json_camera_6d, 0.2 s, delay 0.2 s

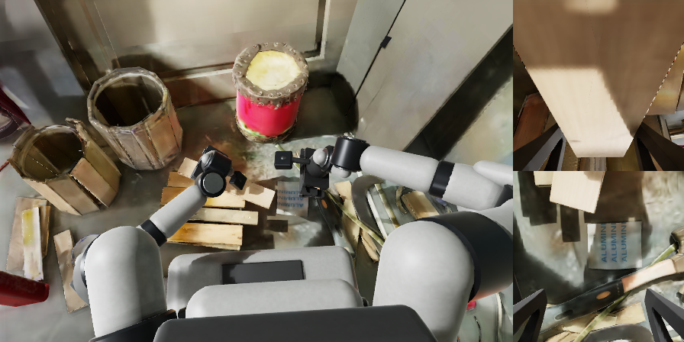R 128 28 837, -24 41 88, 10 -89 44, 81. L -162 6 925, -42 23 88, -36 84 -40, 55. Camera 990, 0 -45 -89
{"right": {"position": [0.128, 0.028, 0.837], "rotation": [-0.964, -0.200, -0.175, 0.104, -0.890, 0.444], "gripper": 0.081}, "left": {"position": [-0.162, 0.006, 0.925], "rotation": [0.831, 0.486, 0.270, -0.363, 0.842, -0.398], "gripper": 0.055}}

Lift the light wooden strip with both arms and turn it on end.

{"right": {"position": [0.105, 0.027, 0.867], "rotation": [-0.923, -0.311, -0.228, 0.183, -0.874, 0.451], "gripper": 0.080}, "left": {"position": [-0.122, 0.012, 0.939], "rotation": [0.898, 0.337, 0.283, -0.187, 0.874, -0.448], "gripper": 0.014}}
